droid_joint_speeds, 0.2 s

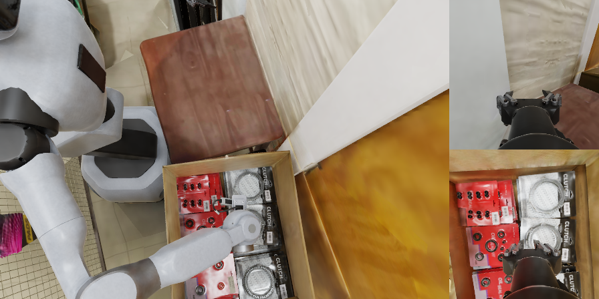R joints -156 -32 96 82 12 -19 -62, 462 -386 -120, 0 0 -100, 100 3 0, 30. L joints 101 -61 -72 -134 -41 34 21, 418 331 154, 92 -26 -30, -27 -96 1, 90. Camera 422 -354 976, 0 22 -98, 100 -2 0

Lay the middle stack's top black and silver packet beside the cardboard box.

[0.13, -0.07, -0.25, -0.05, 0.14, 0.04, 0.11, 1.00, 0.00, 0.00, 0.00, 0.00, 0.00, 0.00, 0.00, 0.00]
